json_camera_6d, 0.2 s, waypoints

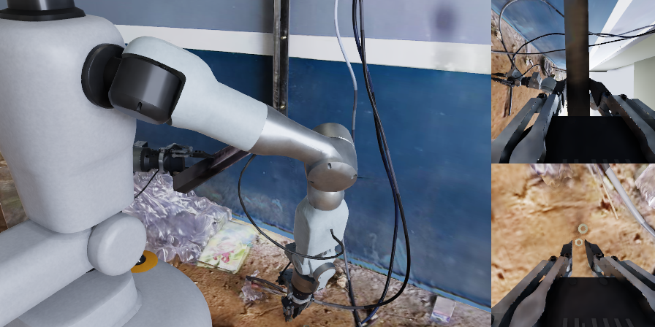R 129 447 1267, -13 74 66, 90 -18 39, 22. L -90 1 1182, 99 6 -12, 0 -91 -42, 39. Camera 955, 0 -91 -42
{"right": {"position": [0.129, 0.447, 1.267], "rotation": [-0.407, -0.645, 0.646, 0.904, -0.183, 0.386], "gripper": 0.022}, "left": {"position": [-0.090, 0.001, 1.182], "rotation": [0.137, -0.420, 0.897, 0.000, -0.906, -0.424], "gripper": 0.039}}

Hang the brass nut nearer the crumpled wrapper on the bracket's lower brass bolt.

{"right": {"position": [0.128, 0.447, 1.267], "rotation": [-0.408, -0.646, 0.646, 0.903, -0.182, 0.389], "gripper": 0.003}, "left": {"position": [-0.090, 0.000, 1.182], "rotation": [0.137, -0.420, 0.897, 0.000, -0.906, -0.424], "gripper": 0.027}}
